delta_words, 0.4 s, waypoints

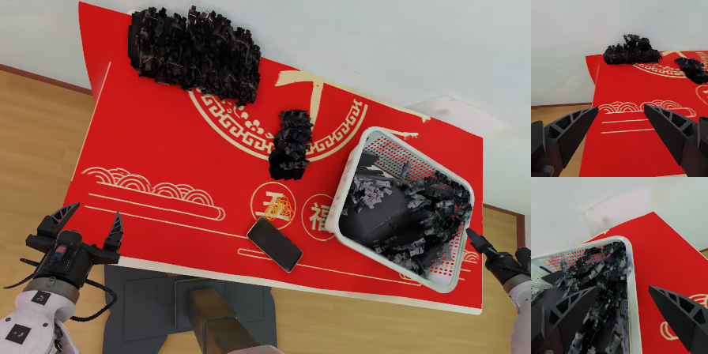R 919 702 -17, 10 68 72, 89 26 -37, 80. L -115 698 40, 19 59 78, 97 -1 -23, 80. Camera 877, 32 93 18, 94 -33 0

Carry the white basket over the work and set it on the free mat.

R right 4 down 7 near 9 cw 1 tipleft 2 L right 94 up 16 away 82 tipaway 9 cw 5 tipright 16
